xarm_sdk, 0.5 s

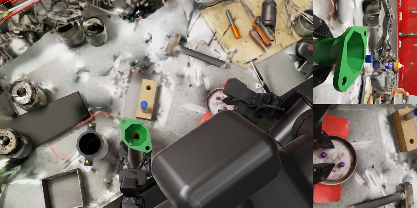R 205 -239 64, 36 23 -90, 55 -83 1, 29. L 260 51 51, 81 -53 -26, -55 -84 0, 50. Camera 99 71 1203, 19 -11 -98, -49 -87 0
right.set_servo_cartesian([204.7, -239.3, 63.8, 179.4, -25.4, 33.8])
right.set_gripper_position(240)
left.set_servo_cartesian([259.6, 50.9, 50.8, 179.0, -75.2, -32.2])
left.set_gripper_position(412)

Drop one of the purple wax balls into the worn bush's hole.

right.set_servo_cartesian([202.0, -239.2, 60.5, 179.8, -25.3, 33.2])
right.set_gripper_position(0)
left.set_servo_cartesian([259.4, 51.8, 48.9, 179.0, -74.8, -32.0])
left.set_gripper_position(58)
